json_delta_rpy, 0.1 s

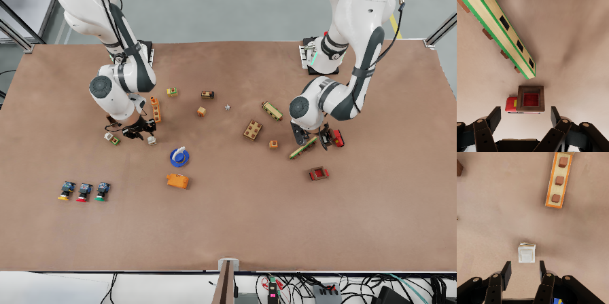R 442 -364 74, 1 0 -100, -40 92 -1, 46. L 435 453 66, -9 60 -79, -98 -18 -2, 76. Camera 826 28 928, -33 -2 -94, 0 100 -2

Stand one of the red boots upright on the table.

{"right": {"grip": 0.51}, "left": {"position": {"x": -1.7, "y": 6.5, "z": -8.9}, "rotation": {"roll": -0.8, "pitch": 0.0, "yaw": 0.6}}}
